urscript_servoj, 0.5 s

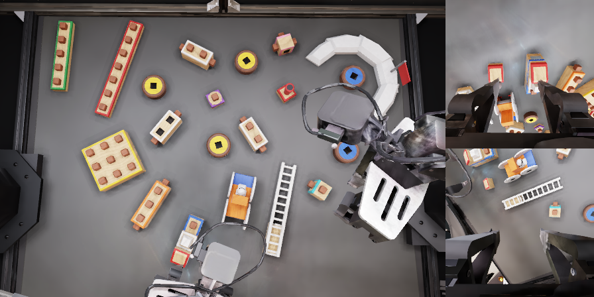R joints -10 -19 19 13 77 26, 1 -171 256, -20 28 -94, 76 -56 -32, 50. L joints -24 28 -8 15 79 -98, -135 45 93, 30 1 -95, 35 93 12, 55. Camera 3 0 712, 14 0 -99, 0 -100 0
servoj([-0.1800, -0.3287, 0.3364, 0.2287, 1.3482, 0.4489]) # right
rq_move(30) # right
servoj([-0.4115, 0.4858, -0.1370, 0.2664, 1.3841, -1.7099]) # left
rq_move(5) # left

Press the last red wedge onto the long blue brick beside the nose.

rq_move(27) # right
servoj([-0.2156, 0.6040, -0.2041, -0.0065, 1.1894, -1.4521]) # left
rq_move(0) # left
